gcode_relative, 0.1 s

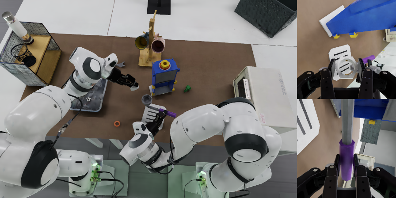R 299 -70 108, 79 -53 -31, 31 -10 95, 26. L 424 112 198, -1 -71 -70, -26 -68 69, 47. Camera -40 12 1045, 41 1 -91, 6 -100 1

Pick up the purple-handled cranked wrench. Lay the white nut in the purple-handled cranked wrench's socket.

T1 G91 G1 X0.0 Y0.0 Z0.0 A0.0 B0.0 C0.0 S0.3
T2 G91 G1 X-5.0 Y-1.5 Z3.9 A0.0 B-2.9 C-3.5 S7.5
